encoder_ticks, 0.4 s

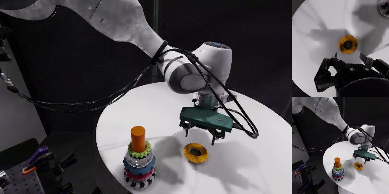R joints -13 43 -16 -91 17 134 -54, 630 -308 52, 3 0 -100, -33 94 -1, 88. Camera 190 -491 481, 60 64 -49, 72 -69 -2
1903,2540,1865,1008,2238,3572,1432,88

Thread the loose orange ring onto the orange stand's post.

1915,2556,1857,1038,2228,3544,1464,88
